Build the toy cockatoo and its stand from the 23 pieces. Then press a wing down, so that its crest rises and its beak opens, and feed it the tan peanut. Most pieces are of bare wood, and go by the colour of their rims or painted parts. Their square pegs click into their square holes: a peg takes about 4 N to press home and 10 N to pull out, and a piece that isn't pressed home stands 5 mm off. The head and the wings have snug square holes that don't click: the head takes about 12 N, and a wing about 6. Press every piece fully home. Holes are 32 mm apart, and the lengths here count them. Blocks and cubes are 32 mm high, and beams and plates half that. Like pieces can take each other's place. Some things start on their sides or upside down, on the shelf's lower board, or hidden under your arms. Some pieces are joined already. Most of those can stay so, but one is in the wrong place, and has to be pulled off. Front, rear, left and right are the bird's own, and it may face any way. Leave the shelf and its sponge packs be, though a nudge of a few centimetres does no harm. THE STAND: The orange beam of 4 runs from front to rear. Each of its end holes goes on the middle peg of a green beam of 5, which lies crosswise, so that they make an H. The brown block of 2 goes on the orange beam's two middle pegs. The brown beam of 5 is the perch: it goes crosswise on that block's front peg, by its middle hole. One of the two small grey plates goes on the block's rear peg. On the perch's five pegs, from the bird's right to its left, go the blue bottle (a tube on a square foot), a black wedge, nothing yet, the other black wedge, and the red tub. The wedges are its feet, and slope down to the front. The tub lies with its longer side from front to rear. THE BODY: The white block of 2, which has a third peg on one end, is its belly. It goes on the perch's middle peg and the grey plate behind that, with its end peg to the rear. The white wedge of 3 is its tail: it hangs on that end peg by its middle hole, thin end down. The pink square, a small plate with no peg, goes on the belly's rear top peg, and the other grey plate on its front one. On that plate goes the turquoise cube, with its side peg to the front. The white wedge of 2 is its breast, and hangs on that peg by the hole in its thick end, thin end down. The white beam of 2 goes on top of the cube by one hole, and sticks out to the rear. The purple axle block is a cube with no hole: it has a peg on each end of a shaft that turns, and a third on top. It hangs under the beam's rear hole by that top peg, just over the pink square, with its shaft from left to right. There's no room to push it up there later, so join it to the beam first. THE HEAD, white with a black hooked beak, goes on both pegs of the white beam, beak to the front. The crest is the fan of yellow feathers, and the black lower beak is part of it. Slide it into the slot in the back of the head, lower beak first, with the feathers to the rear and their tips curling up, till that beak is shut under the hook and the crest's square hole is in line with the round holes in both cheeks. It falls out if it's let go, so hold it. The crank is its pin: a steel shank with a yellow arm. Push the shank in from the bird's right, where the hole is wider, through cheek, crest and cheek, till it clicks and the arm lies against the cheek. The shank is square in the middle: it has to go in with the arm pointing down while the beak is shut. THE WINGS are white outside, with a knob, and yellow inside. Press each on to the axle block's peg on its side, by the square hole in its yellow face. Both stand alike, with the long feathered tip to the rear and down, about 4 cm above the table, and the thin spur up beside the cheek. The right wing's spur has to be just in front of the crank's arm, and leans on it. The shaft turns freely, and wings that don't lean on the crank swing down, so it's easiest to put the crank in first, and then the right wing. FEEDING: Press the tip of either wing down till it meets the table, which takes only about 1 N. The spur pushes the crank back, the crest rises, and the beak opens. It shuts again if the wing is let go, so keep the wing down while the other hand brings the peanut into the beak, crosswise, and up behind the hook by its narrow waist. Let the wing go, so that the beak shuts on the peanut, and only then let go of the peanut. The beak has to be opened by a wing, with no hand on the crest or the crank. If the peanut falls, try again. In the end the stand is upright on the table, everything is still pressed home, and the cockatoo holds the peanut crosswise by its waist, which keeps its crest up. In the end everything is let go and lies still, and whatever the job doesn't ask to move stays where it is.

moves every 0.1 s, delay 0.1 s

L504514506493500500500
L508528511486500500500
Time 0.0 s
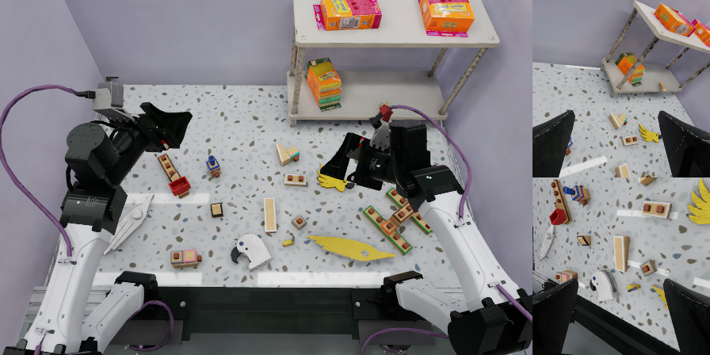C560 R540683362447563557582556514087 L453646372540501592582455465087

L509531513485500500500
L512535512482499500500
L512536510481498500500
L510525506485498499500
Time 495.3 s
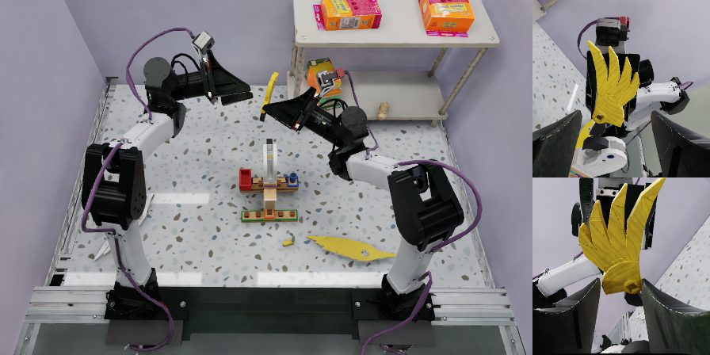C560 R499662395415475546507582557041 L490657400598488514497414450072

R501501503
R501502503
R501502503
R501502503
R501502503
R501502503
R501502503
R501501503
R501501503
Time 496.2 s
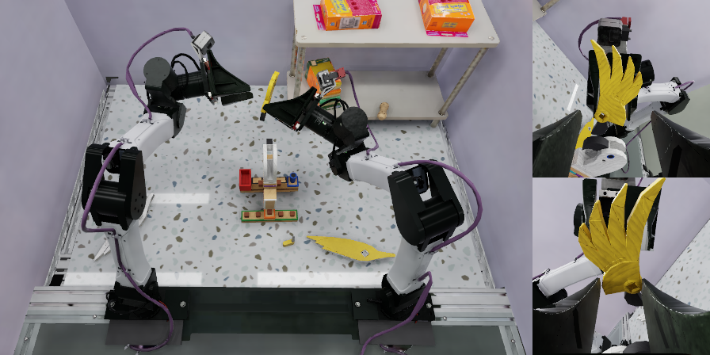C560 R499662395415474546506581558041 L490657400598488514497414450072

R501501503
R500501502
R500502502
R500502502 L505497500
R500502502 L509495499500499499500
R500502502 L516494500
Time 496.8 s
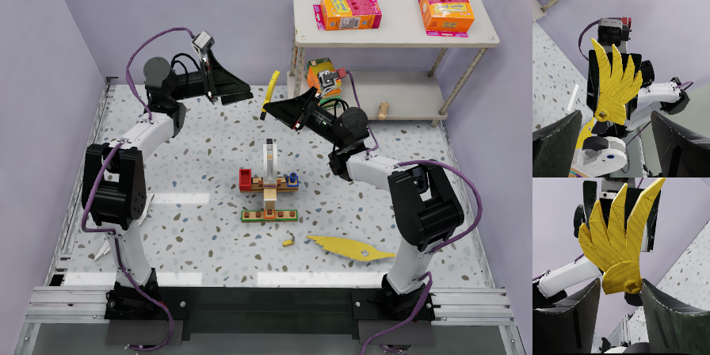C560 R499662395415474547507581558041 L490657400598488514497414449072

R500502502 L521495500
R500502502 L518496501
R500502501 L515497503
R500502501 L512501504
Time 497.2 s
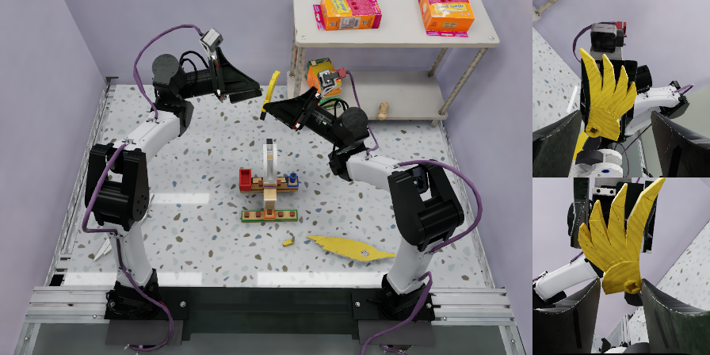C560 R500662395416474547507581558041 L495655399598487514496414449072

R500502501 L511503505
R500502501 L511504504
R500502501 L511504504
R500502501 L511504504
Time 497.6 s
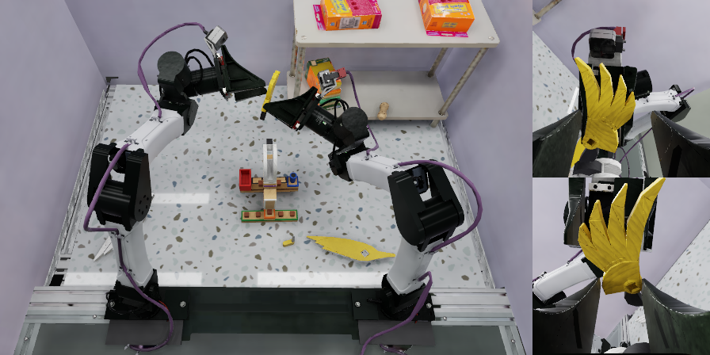C560 R500662395416474547507581558041 L498654400598487515496414448072

R500502501 L511503503
R500502501 L509504503
R500502501 L506504502
R500502501 L504504502
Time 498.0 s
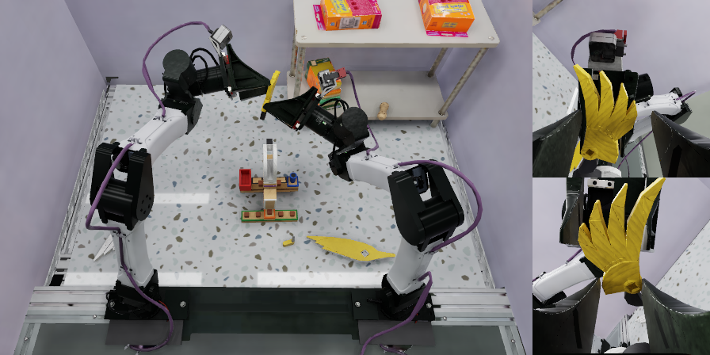C560 R500662395416474547507581558041 L501654401598487515497414449072

R500502501 L502504502
R500502501 L502504501
L502504501
L502504501
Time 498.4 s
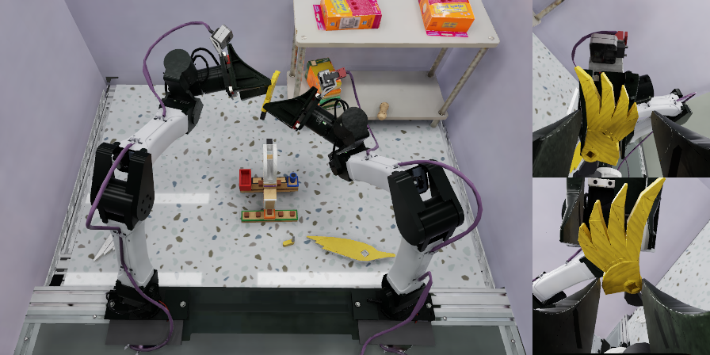C560 R500662395416474547507581558041 L501654401598487516497414449072

R500502501 L502504500
R500502501 L502504500
L502504501
L502504500
L502504500
L502504500
L502504500
L502504500
L502504500
L501504500
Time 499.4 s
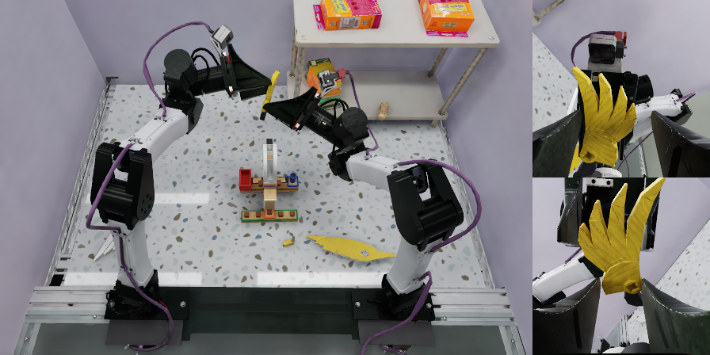C560 R499662395416474547507581558041 L501654401598487516497414449072

L501503500
L500501500
hold
hold
L500501500500500499460
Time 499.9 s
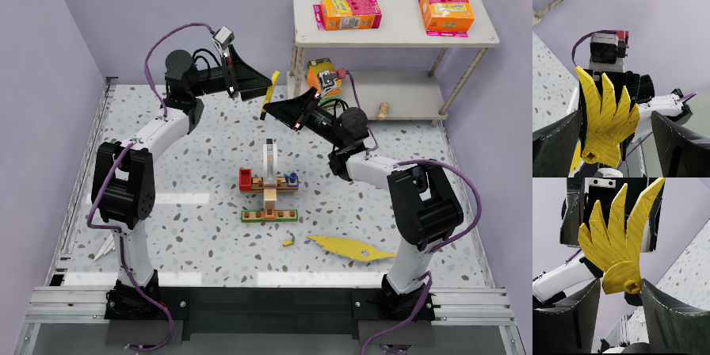C560 R499662395416474547507581558041 L502654401598487515497414449072

L500501500500500499460
L499501500500500499460
L499499499500500500460
L499499499500500500460
